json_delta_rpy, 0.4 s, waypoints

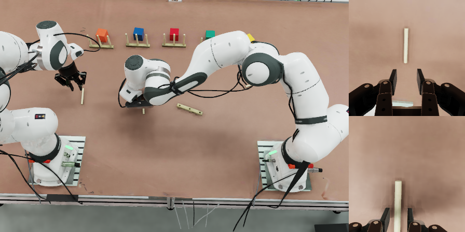R 255 149 18, 0 1 -100, -10 99 1, 28. L 287 453 107, -19 -1 -98, 11 -99 -1, 36. Camera -315 0 1169, 40 -1 -91, 2 -100 2

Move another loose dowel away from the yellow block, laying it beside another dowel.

{"right": {"position": {"x": 1.5, "y": -7.5, "z": 42.1}, "rotation": {"roll": -0.5, "pitch": 0.0, "yaw": -0.1}}, "left": {"rotation": {"roll": 0.0, "pitch": 0.0, "yaw": -0.1}}}
